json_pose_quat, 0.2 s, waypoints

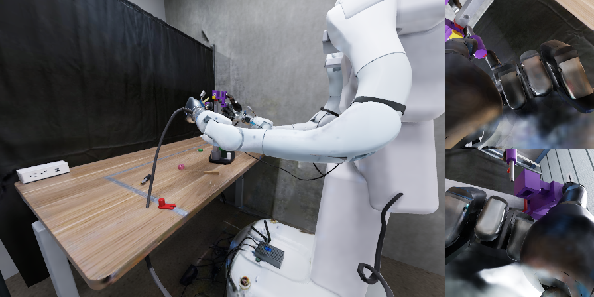R 470 86 331, 7 86 50, -100 3 10, 66, tips -31 -124 247, -30 -206 247, -5 -143 145, 21 -138 143, 37 -147 131. L 481 186 299, 17 -99 0, 99 17 0, 12, tips -39 155 227, -40 180 226, -20 155 132, 0 156 130, 15 166 116. Camera 20 779 294, 52 -82 -26, -84 -54 0
{"right": {"position": [0.470, 0.086, 0.331], "rotation": [0.604, -0.317, 0.385, 0.621], "gripper": 0.066, "thumb": [-0.031, -0.124, 0.247], "index": [-0.030, -0.206, 0.247], "middle": [-0.005, -0.143, 0.145], "ring": [0.021, -0.138, 0.143], "little": [0.037, -0.147, 0.131]}, "left": {"position": [0.481, 0.186, 0.299], "rotation": [0.540, 0.454, 0.542, -0.456], "gripper": 0.012, "thumb": [-0.039, 0.155, 0.227], "index": [-0.040, 0.180, 0.226], "middle": [-0.020, 0.155, 0.132], "ring": [0.000, 0.156, 0.130], "little": [0.015, 0.166, 0.116]}}

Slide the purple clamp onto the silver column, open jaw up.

{"right": {"position": [0.470, 0.086, 0.326], "rotation": [0.604, -0.318, 0.385, 0.621], "gripper": 0.022, "middle": [-0.005, -0.142, 0.145]}, "left": {"position": [0.481, 0.187, 0.299], "gripper": 0.000, "index": [-0.040, 0.179, 0.226]}}
